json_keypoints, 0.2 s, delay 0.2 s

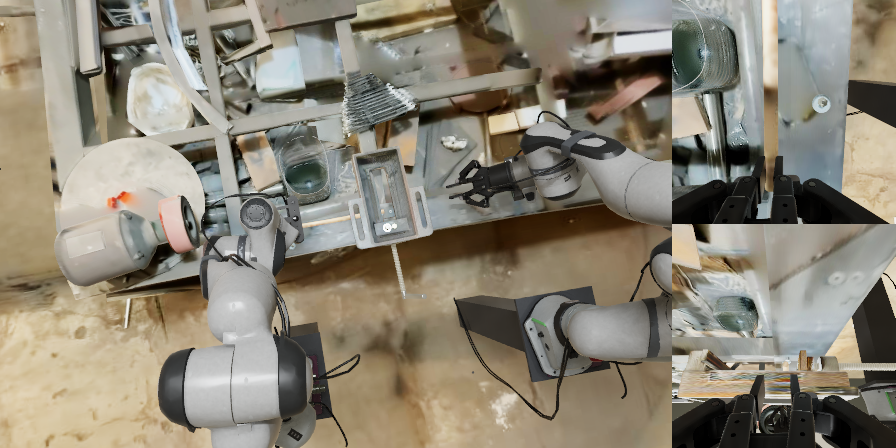R 405 -161 86, -3 81 -59, -100 -4 0, 27. L 387 365 49, 0 6 -100, -100 -1 0, 12. Camera 230 204 1361, 11 -2 -99, -17 -99 0
{"right": {"points": [408.8, -258.4, 156.9, 428.4, -160.4, 86.5, 381.8, -162.1, 86.5]}, "left": {"points": [386.7, 358.4, 168.9, 371.0, 365.0, 49.1, 402.6, 365.2, 49.1]}}

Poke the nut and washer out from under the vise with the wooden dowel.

{"right": {"points": [408.9, -258.5, 156.8, 428.2, -160.4, 86.5, 382.1, -162.2, 86.5]}, "left": {"points": [386.7, 348.3, 168.5, 377.1, 356.6, 48.8, 397.4, 356.8, 48.8]}}
